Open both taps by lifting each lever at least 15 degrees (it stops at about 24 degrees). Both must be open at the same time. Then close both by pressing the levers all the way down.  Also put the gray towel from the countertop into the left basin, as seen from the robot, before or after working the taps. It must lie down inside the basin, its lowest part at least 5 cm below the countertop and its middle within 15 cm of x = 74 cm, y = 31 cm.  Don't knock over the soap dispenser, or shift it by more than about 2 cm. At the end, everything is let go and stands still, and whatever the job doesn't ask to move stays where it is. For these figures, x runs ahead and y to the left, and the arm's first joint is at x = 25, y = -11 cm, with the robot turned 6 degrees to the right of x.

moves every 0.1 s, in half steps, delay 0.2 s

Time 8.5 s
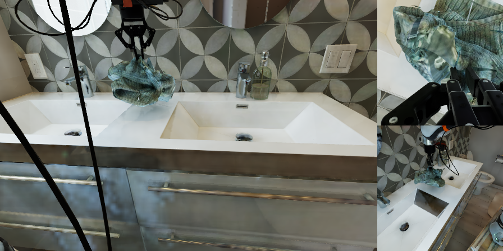C526 R454515423502600504405503468014e436432303

R463480475502516505490
R480492477500510504490
R489498477499508506490
R491498478500506504490
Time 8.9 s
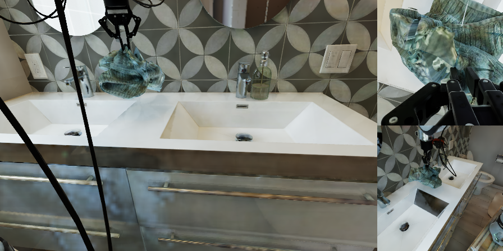C526 R446508423502600507403504475014e434430299

R490496479500506504490
R490496479500506504490
R490494479500506504490
R490494479500506504490
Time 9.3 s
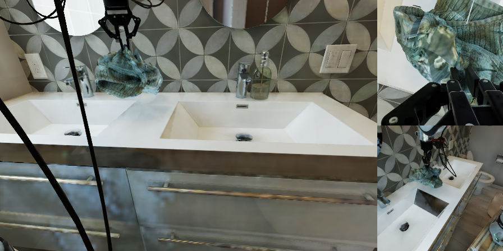C526 R446509422502600506403503475014e434430299

R490494479500506504490
R490494479500506504490
R490494479500506504490
R491494482500506504490
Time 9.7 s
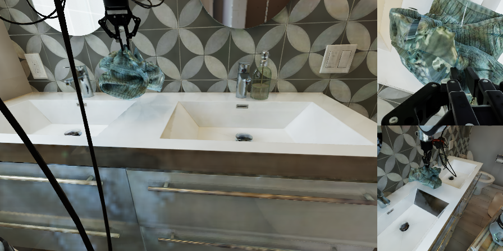C526 R446509422502600506403503475013e434430299

R492496485500504504490
R494498490
R496500494
hold
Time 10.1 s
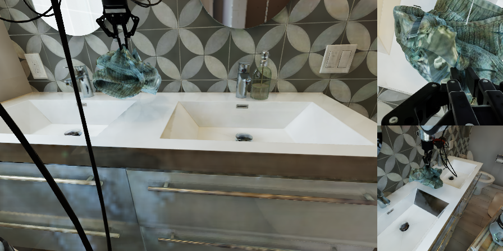C526 R445508420501600506403502477013e434430297

hold
R482502500501504503490
R465504498503506504490
R421508497505510503490
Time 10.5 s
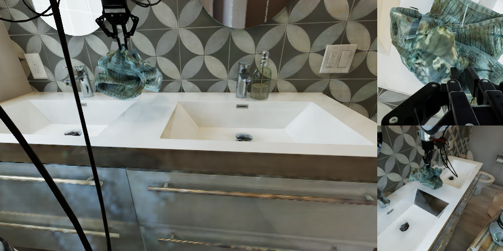C526 R445508420501600506403502478013e434430296

R386512495508514502490
R357514496511518501490
R345516497515520501490
R345518497515520501490
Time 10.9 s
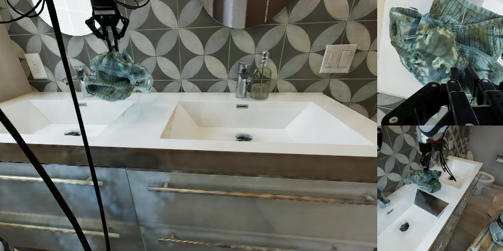C526 R434509419500600506401501483013e432429295

R350520497516520499490
R355522500516522499490
R359524501515522496490
R364534504517524497490
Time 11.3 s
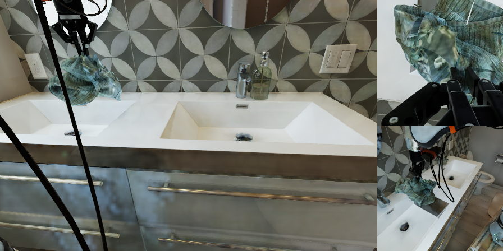C526 R408512417499599511400499493013e428429292

R367546508517524497490
R379570514515520496490
R391592517513516497490
R420616523510508498490
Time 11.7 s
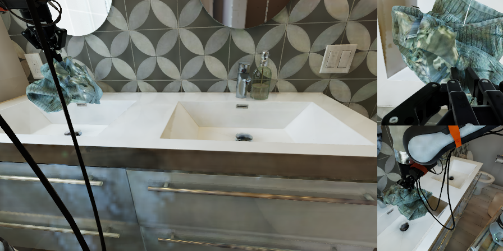C526 R386516414501599516400500506013e425429292

R441632524507504499490
R469642527
R483646525
R490644524
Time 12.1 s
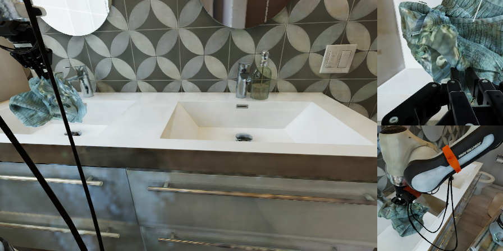C526 R374531413503598519401501512013e423431299

R492642521
R494624521
R492608521
R490592520505496503490
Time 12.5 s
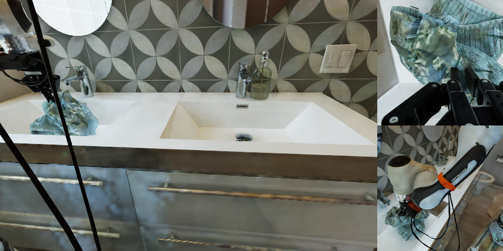C526 R373552413504598519401501513013e422434308

R490584520506496501490
R491570518506496501490
R492560516
R490542515
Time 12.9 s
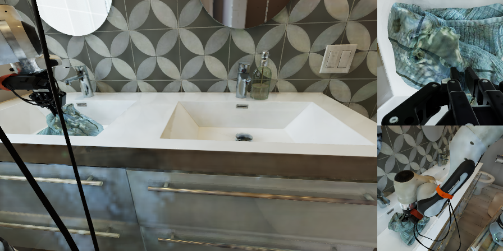C526 R373565414503598519401501512013e421438316

R491528513
R491518513504498500540
R491514513504498500540
R494514513504496500540
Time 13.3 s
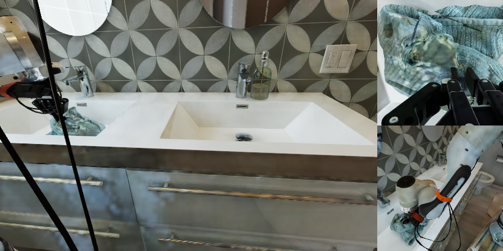C526 R373571414503598519401501512014e421440319

R494514513504496500538
R494514513503496499529
R494514513503496499520
R494514513503496499512
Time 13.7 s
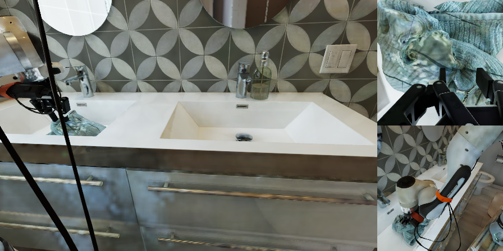C526 R373571414503598519401500513045e421440319

R494514513
R494514513
R494512513
R494510513
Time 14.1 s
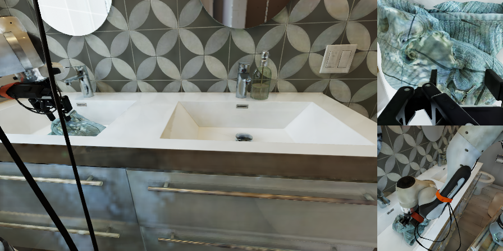C526 R373571414503598519401501512061e421440319

R496504509
R496500507
R496498507
R497498505
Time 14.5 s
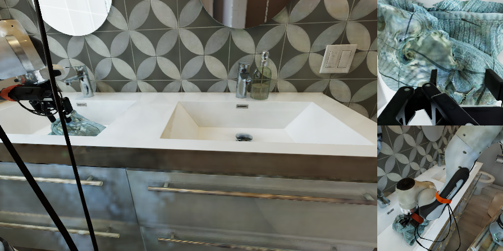C526 R373572415503598520401501511061e420441321

R497498505
R499498506
R499498506
R500500504
R498500504
R498500504
R498500504
R498500504
R498500504
hold
R498484504
R500468504504500500500
R501426507506500501500
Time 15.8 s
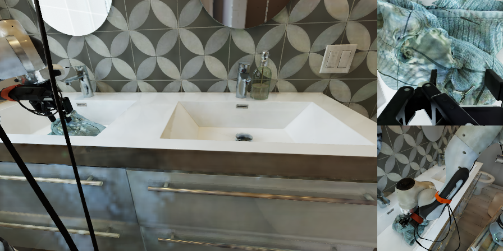C526 R372572416503598521401501511061e420441321

R504386504509500500500
R505346503510500498500
R510322494511500496500
R509314495509498495500
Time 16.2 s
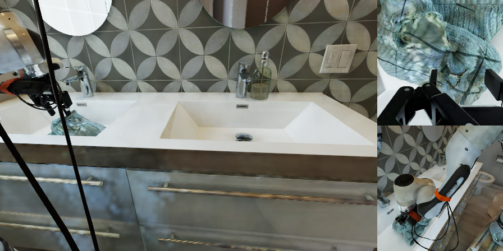C526 R371564420502597525401499511061e420440318

R510316503509498495500
R506334528510498494500
R504350551512498495500
R496380581513496495500
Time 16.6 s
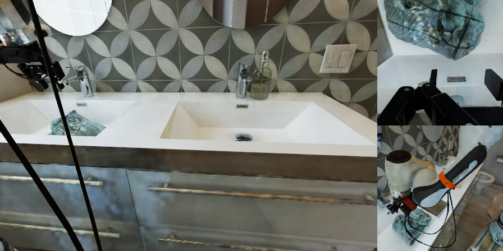C526 R371538425503594535401499513061e422434306

R494404602516496495500
R494434606512496493500
R497458606511498492500
R497480583505498494500
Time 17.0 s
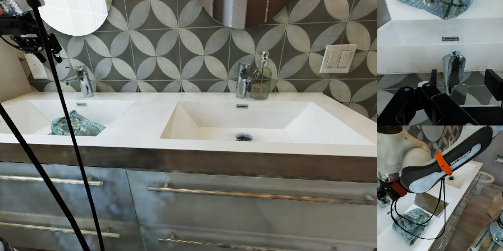C526 R370517436504589546401498512061e422433305

R496490563
R497496534
R499496515
R501498503496500494500
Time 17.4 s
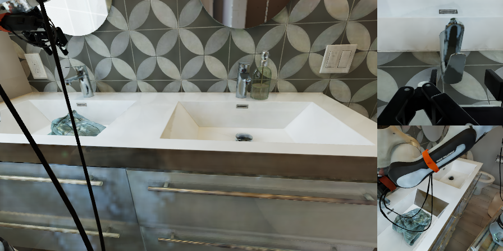C526 R369513449504586551401498511061e421436312

R504498496496500494500
R505498494496500496500
R506500492496502496500
R508500493496502496500
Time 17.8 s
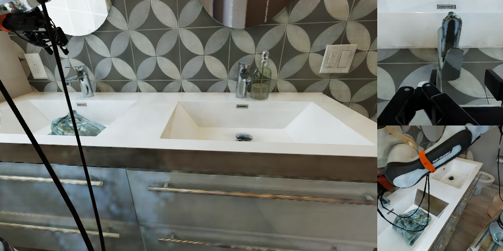C526 R368513451504586551401498510061e421437314

R508500493496502496500
R508500493496502496500
R508500493496502496500
R508500493496502496500
R508500493495502497500
R508500493495502497500
R505500494
R504500493
R504500493
